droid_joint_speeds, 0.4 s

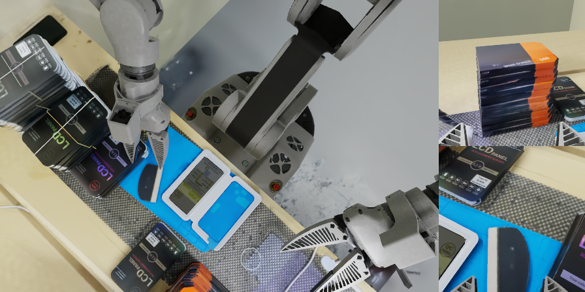R joints -8 -53 -92 -103 104 -40 -29, 376 -104 69, 50 27 -82, 46 -89 -1, 59. L joints 96 18 -21 -138 -13 63 -26, 326 284 179, 87 -24 -43, -26 -96 0, 82. Base. Camera 319 76 702, -13 -11 -99, -66 75 0

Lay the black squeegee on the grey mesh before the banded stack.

[0.00, 0.28, -0.03, 0.39, -0.19, 0.00, 0.24, 0.50, 0.00, 0.00, 0.00, 0.00, 0.00, 0.00, 0.00, 0.30, 0.000, 0.000, 0.000]
